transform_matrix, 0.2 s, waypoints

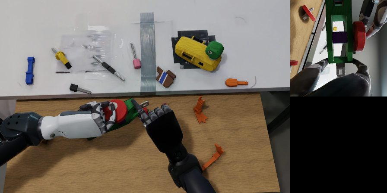R 450 18 125, 75 63 -21, 12 19 97, 51, tips 0 95 172, 1 163 187, -13 98 116, -31 103 119, -51 105 116. L 436 80 173, 66 -61 -44, -56 -79 26, 8, tips 37 97 171, 37 127 181, 37 94 119, 53 96 115, 70 102 111. Camera 126 -17 905, 42 2 -91, 4 -100 0
right matrix: -0.656 0.117 0.746 0.450 0.752 0.190 0.632 0.018 -0.067 0.975 -0.213 0.125; gripper: 0.051; thumb: 0.000 0.095 0.172; index: 0.001 0.163 0.187; middle: -0.013 0.098 0.116; ring: -0.031 0.103 0.119; little: -0.051 0.105 0.116
left matrix: 0.504 -0.560 0.658 0.436 -0.071 -0.786 -0.614 0.080 0.861 0.262 -0.436 0.173; gripper: 0.008; thumb: 0.037 0.097 0.171; index: 0.037 0.127 0.181; middle: 0.037 0.094 0.119; ring: 0.053 0.096 0.115; little: 0.070 0.102 0.111

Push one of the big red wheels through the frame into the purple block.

right matrix: -0.656 0.118 0.746 0.449 0.753 0.183 0.633 0.020 -0.062 0.976 -0.208 0.127; gripper: 0.002; thumb: 0.001 0.095 0.172; index: 0.001 0.162 0.187
left matrix: 0.514 -0.556 0.653 0.436 -0.080 -0.789 -0.609 0.080 0.854 0.261 -0.450 0.171; gripper: 0.000
